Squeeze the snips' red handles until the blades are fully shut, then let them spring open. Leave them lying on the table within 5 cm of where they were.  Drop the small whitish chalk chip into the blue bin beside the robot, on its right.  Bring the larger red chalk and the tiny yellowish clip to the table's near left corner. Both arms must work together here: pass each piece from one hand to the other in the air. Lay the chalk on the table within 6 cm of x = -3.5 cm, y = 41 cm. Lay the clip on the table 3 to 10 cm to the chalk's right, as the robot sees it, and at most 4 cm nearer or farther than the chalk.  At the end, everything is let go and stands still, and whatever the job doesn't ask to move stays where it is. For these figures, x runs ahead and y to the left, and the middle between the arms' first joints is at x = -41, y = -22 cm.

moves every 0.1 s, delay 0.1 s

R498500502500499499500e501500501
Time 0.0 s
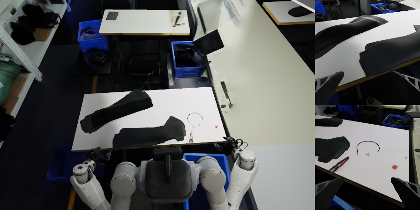C556 R604785364465559573590499544083e583764255 L403787352527559576595498468082e439763245

R491501507501495497500e504502505
R481502515502490495500e507504510
R470503522503485492500e511506516
R461503527505480489500e515506521
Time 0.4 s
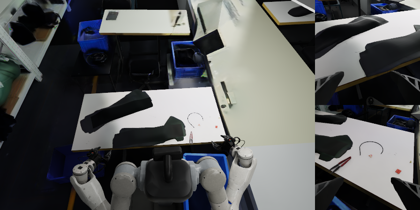C556 R598787369461560570583491554083e586765259 L403787352527559576595498468082e439763245

R454503529506475487500e517506525
R449503528506472484500e520505529
R445504526507470482500e521504532
R443505521508467479500e521502534
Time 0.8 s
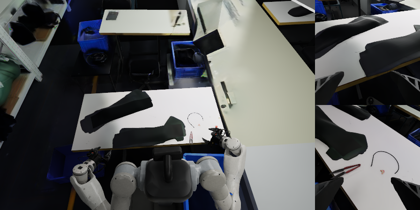C556 R579789380451565558553469579083e593767269 L403787352527559576595498468082e439763245

R445507516509465477500e521499535
R448509511510464475500e522496536
R455512505509463473500e522493536
R463514500509463472500e522490536
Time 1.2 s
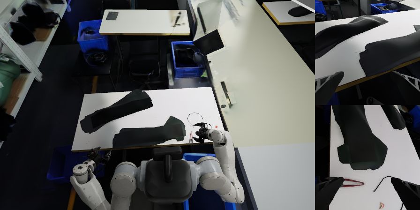C556 R559794385452577542493450586083e602765283 L403787352527559576595498468082e439763245

R473515498509464471500e521487534
R483517495508466471500e519485531
R492517494507467471500e518483528
R501516493506469471500e517481525
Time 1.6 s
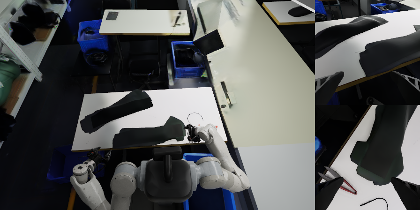C556 R553801383470590532434457562083e610759295 L403787352527559576595498468082e439763245

R508514494506472473500e516481522
R512512495505476475500e514481518
R515510495503479478500e511483515
R515508496502482481500e509485512
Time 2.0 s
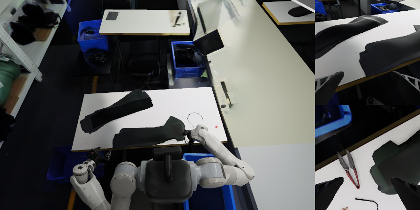C556 R558806381493595532406483530083e615752303 L403787352527559576595498468082e439763245

R515505498502486484500e507487509
R511503498501490488500e505490507
R507501499501494493500e503494504
R502500500500497497500e501497501
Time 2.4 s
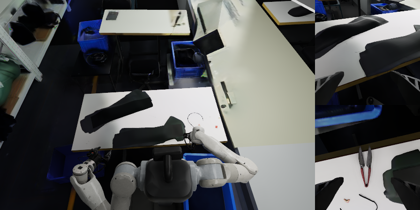C556 R562808381504594533401499517083e618748306 L403787352527559576595498468082e439763245

hold
hold
hold
hold
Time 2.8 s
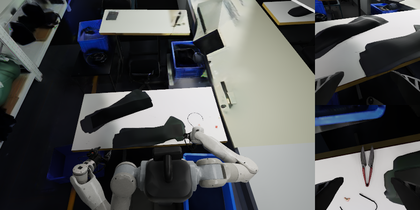C556 R563807381505594533401500515083e618748306 L403787352527559576595498468082e439763245

R500505501500500500460
R500508503500500500460
R499510503500500500472
R499509503500499500491e502495505
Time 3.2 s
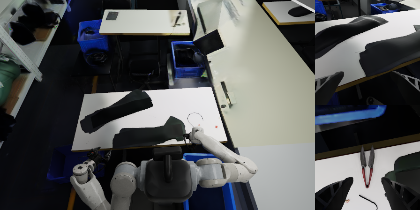C556 R563809382506594534401501515047e618748307 L403787352527559576595498468082e439763245

R499507503e504493506
R502505504
R500506503
R500506503
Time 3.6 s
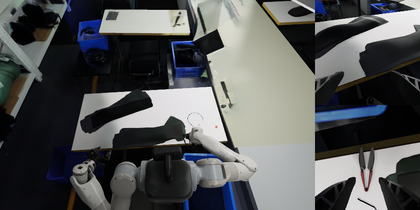C556 R563813383505594534401501514042e618748308 L403787352527559576595498468082e439763245

R499505502
R499504502e502495504
R499503502e503494504
R501503503
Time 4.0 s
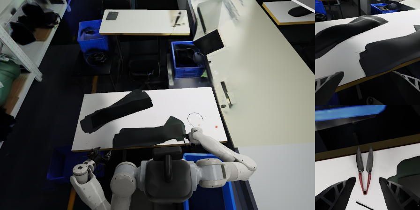C556 R562814383505594534401500514042e617748309 L403787352527559576595498468082e439763245

R500503502
R500503502500499501500
R500503502
R502504501
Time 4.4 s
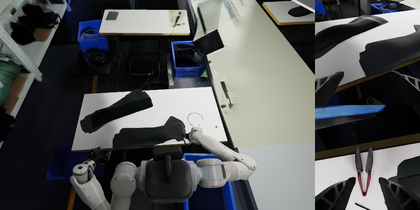C556 R562816384504594534401500513042e618747310 L403787352527559576595498468082e439763245

R501504501
R500504500
R500504501
R499504501e501497504
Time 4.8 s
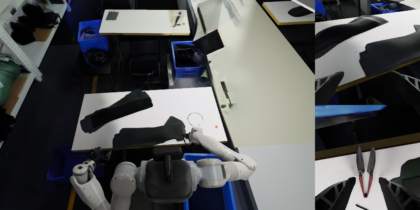C556 R563817385504594534401500513042e617748310 L403787352527559576595498468082e439763245

R499504500e501496504
R501501501500500499460
R501500501500500500460
R500499501501500500472
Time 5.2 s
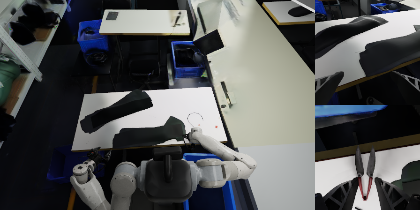C556 R562818385505594533401500513021e618747311 L403787352527559576595498468082e439763245

R500500500500500500487
R500500500500500500487
R501500500500500500487
hold
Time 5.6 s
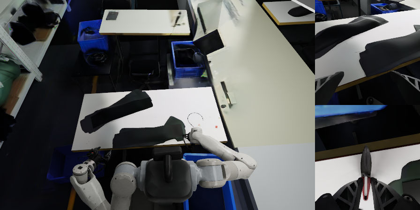C556 R563818385504594534401500513014e618747311 L403787352527559576595498468082e439763245

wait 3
R500500500500500500527
R500500500500500500527
R500500500500500500521
hold
hold
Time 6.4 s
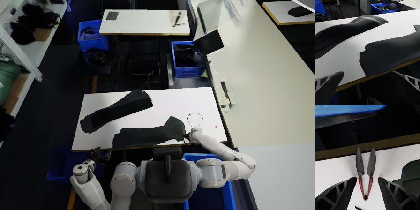C556 R563818385504594534401500513039e618746311 L403787352527559576595498468082e439763245

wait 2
R500485500
R500469500
R499459503501500500506
R499460503501500500506
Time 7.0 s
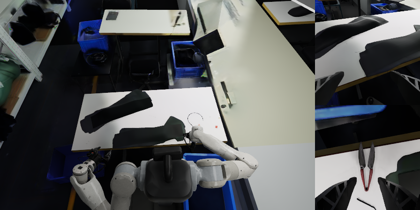C556 R563811384505594533401500514040e619744311 L403787352527559576595498468082e439763245

R499476503
R500491502e503492503
R500499500e502494502
hold
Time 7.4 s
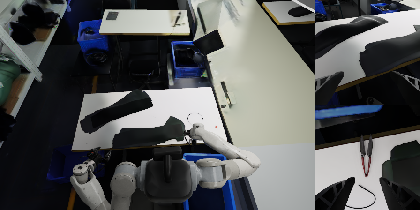C556 R563803385505594534401500514044e620741313 L403787352527559576595498468082e439763245

hold
hold
hold
R501500502500502501500e500500500
R505502509500509504500e498502502
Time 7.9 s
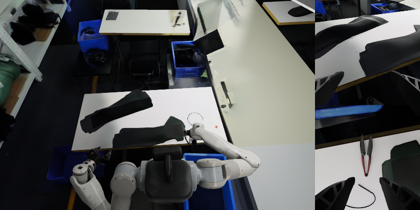C556 R563803385505594533401500514044e620741313 L403787352527559576595498468082e439763245

R512504519499519507500e496506504
R519506526497529511500e494509506
R524506532497536514500e492510507
R529507534496542516500e491511508
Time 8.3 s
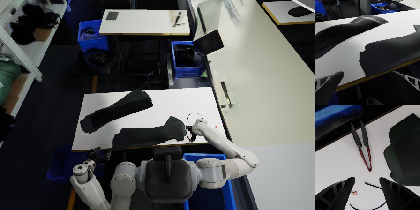C556 R569805394502596529415486550044e618744315 L403787352527559576595498468082e439763245

R529508533494546519500e489512509
R529508530493548521500e488512510
R527509525491549522500e488512509
R523510520490547522500e488511510
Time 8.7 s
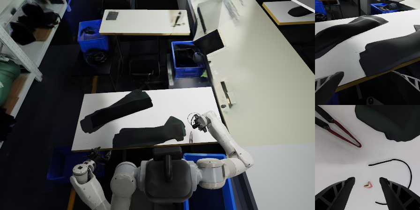C556 R579809405489597520472477593044e614749319 L403787352527559576595498468082e439763245

R518510516489544521500e488510510
R513509512489539520500e489509509
R508507509490531517500e490507508
R506505506492523513500e493505506
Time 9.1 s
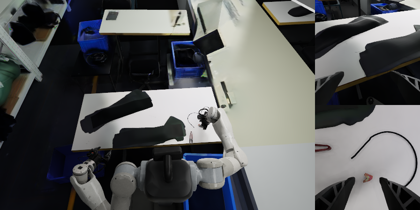C556 R584813410471594516531493595044e609752322 L403787352527559576595498468082e439763245

R503503503495514508500e496503504
R502501501498505503500e498501501
hold
hold
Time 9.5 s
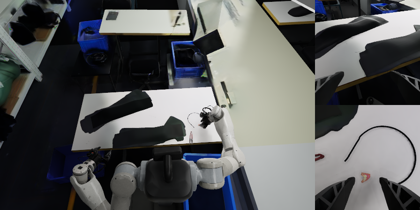C556 R585814411467593516542500591044e608754323 L403787352527559576595498468082e439763245

hold
hold
R499502501500501500489
R498504501500501500489
R499505501500501500493
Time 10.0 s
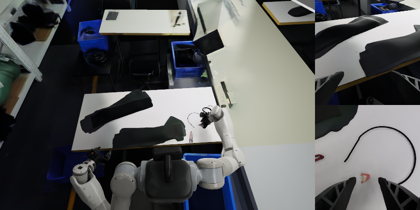C556 R584814411467593516543500590035e608753323 L403787352527559576595498468082e439763245

R499506500e506493500
R499506499e507491500
R502505499
R500504500
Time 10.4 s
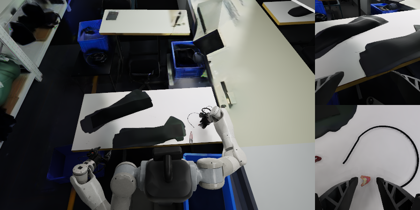C556 R584816411467593516543500590034e609752323 L403787352527559576595498468082e439763245

R499504501
R499504500
R499504500e504494501
R499504500e505494501
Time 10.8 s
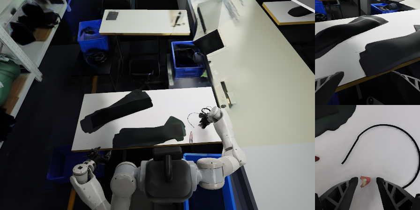C556 R583817411466593516543500590034e609752323 L403787352527559576595498468082e439763245

R502504500
R500504500
R499504500
R499504500
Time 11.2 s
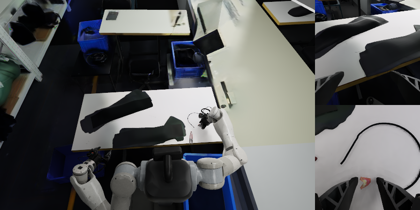C556 R583818411467593516543500590034e610751324 L403787352527559576595498468082e439763245

R499503499
R500503499
R500503499
R500503499
R500503499
R500503498
R500503498
R500503498
R500502498
R500501498
R500501498500501500495
R500501498500501500495
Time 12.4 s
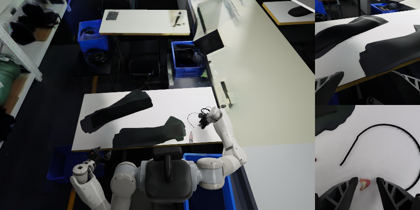C556 R582818412467593517544500590032e609751324 L403787352527559576595498468082e439763245

R501501499500500500494
R501501499499500500494
R501501499499500499494
R501501500500500499494
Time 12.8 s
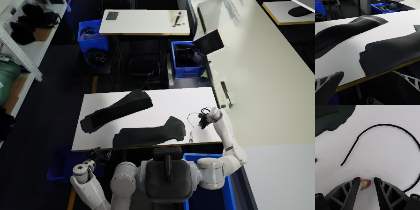C556 R583818411466593516544500590025e610751324 L403787352527559576595498468082e439763245

R500501500500500500494
R500501499500500500494
R501501499500500500494
R501501500500500500494
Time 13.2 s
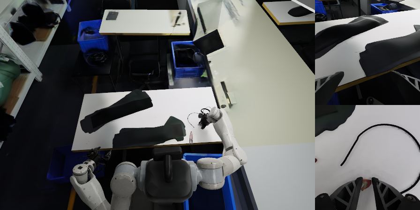C556 R582818411467593516544500590017e610751324 L403787352527559576595498468082e439763245

R501501500500500500494
R501501500500501500495
R501501500499501500495
R501494499499500500507
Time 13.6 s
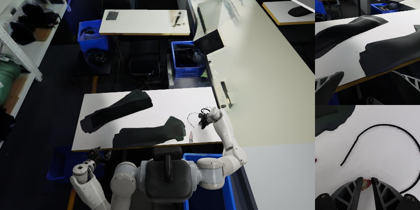C556 R583818412466593517544500590017e610751323 L403787352527559576595498468082e439763245

R500487499
R499474493
R497464487e520480487
R498476490e515484490
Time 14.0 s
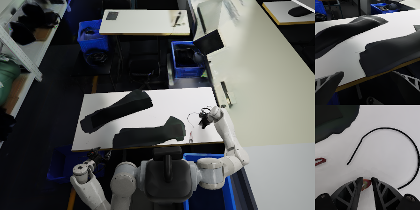C556 R582812409466593516544501590017e612749322 L403787352527559576595498468082e439763245

R500493497
hold
hold
R499498501
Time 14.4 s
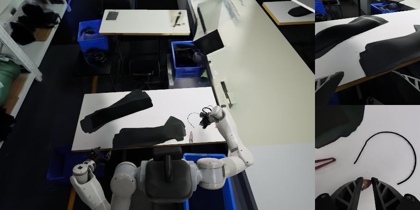C556 R583808407467593516544500590017e615746320 L403787352527559576595498468082e439763245

R499498501
R499498501
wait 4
R499501498500499500500e501500498
R500502492501496500500e503501493
R501503482502492499500e505501485
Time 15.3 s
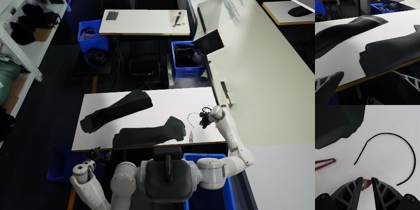C556 R582808407466593516541500591017e616745318 L403787352527559576595498468082e439763245

R503503474502489499500e508500479
R502503467502485499500e510498475
R503502461502482497500e511495472
R503501455502479496500e512492469
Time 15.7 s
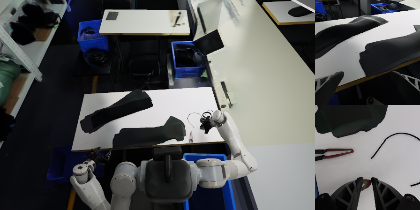C556 R582809394465593512521496598017e619744310 L403787352527559576595498468082e439763245

R502499452502476496500e512488469
R502497450501473495500e512484470
R500495449501471494500e511481473
R498494450501470494500e510479476
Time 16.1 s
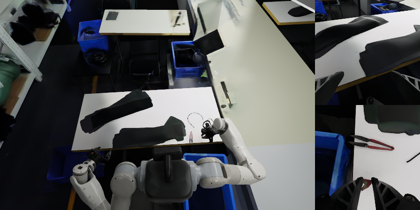C556 R583808375468595502482492598017e623739299 L403787352527559576595498468082e439763245

R497494450499470494500e509477481
R496493453498470494500e508477486
R495493458498471495500e507479490
R494494464499474496500e505481493
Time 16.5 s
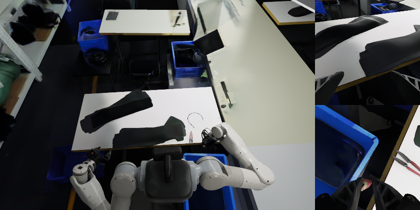C556 R581805356478597489442496582017e627731293 L403787352527559576595498468082e439763245

R495495471499479497500e504484496
R496496478498484498500e503489499
R498498487499490498500e502493500
R500499495500496499500e501497501
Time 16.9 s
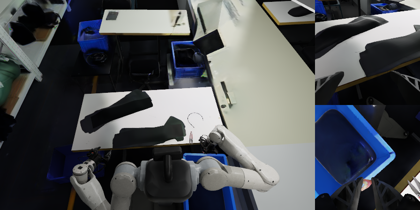C556 R579803348484597483426499567017e628726291 L403787352527559576595498468082e439763245

hold
hold
hold
hold
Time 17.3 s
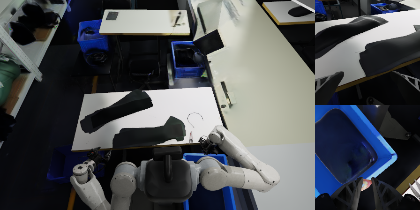C556 R579803347485597483424500565017e628726291 L403787352527559576595498468082e439763245

R500503499e500500500
R502513496e499505494
R505526490501501500500e496512486
R506536484e493518477
R506543474500502500500e490520471
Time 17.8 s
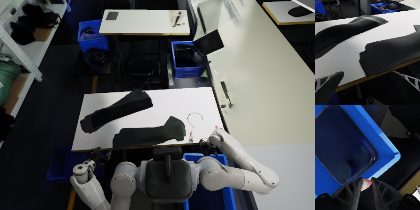C556 R581812344485598485424499565017e626730286 L403787352527559576595498468082e439763245

R504547467e486521466
R502547460e484519464
R499544456e482516465
R496539455497500501500e482513467
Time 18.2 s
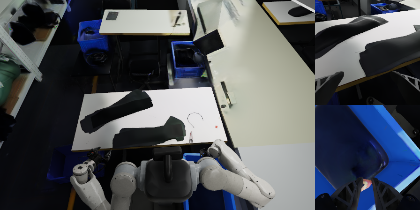C556 R583830331485598486425498566017e621737273 L403787352527559576595498468082e439763245

R494532457496499501500e483510472
R494524466e486507478
R495514478e491503486
R497506490e496501494
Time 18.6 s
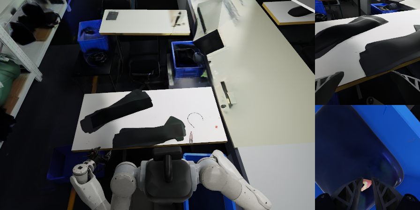C556 R581840318485597483424500565017e615740264 L403787352527559576595498468082e439763245

R499501497
R500500499
hold
hold
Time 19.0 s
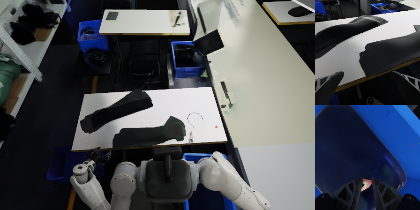C556 R581840317485597483424500566017e615740263 L403787352527559576595498468082e439763245

hold
R500500500500500500514
R500500500500500500514
R500500500500500500509
hold
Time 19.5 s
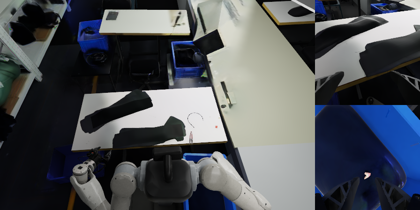C556 R581840317485597483424500566030e615740263 L403787352527559576595498468082e439763245

hold
hold
R499482515
R499463530
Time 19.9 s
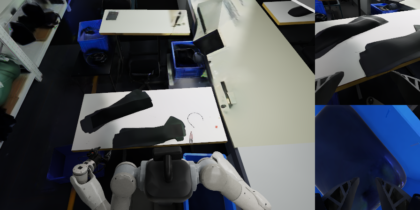C556 R580838318484597481425501566030e616739265 L403787352527559576595498468082e439763245

R500453543502499499505
R500453542502499499505e525479540
R499453541501499500505e527472545
R501454540
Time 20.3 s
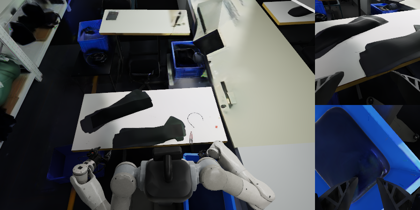C556 R579819333484597481425500566035e623734277 L403787352527559576595498468082e439763245

R501454540
R501454541e514465543
R502473526e509471528
R503492510
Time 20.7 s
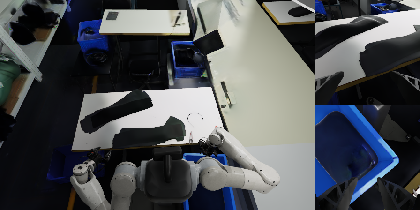C556 R579803347484597482424499565036e628725291 L403787352527559576595498468082e439763245

hold
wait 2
R503501503501500499500e500502499
R508504515505500499500e499504500
R516506530509499499500e499507501
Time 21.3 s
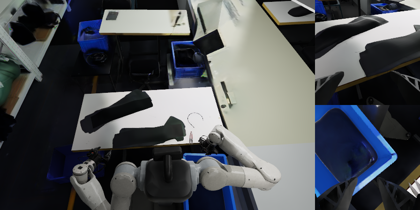C556 R580804350485598485424498565036e628724293 L403787352527559576595498468082e439763245

R523508543512498498500e498510504
R529509552515497496500e497512506
R533509557516496496500e497514508
R535507557515494495500e496515511
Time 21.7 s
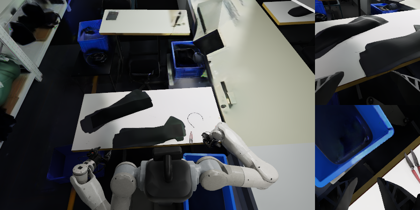C556 R592808369490599504420490559036e627728295 L403787352527559576595498468082e439763245

R537506556514492494500e495515515
R535504554512491493500e495514518
R533503548509491493500e495512521
R530501543507490492500e495509522
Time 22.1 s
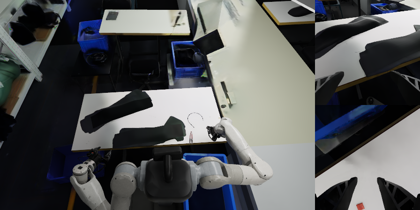C556 R606810391498598520412489545036e626733301 L403787352527559576595498468082e439763245

R528500537504490492500e495507522
R523499530502491493500e495505521
R519497524501493494500e496502517
R514497517501495495500e497501513
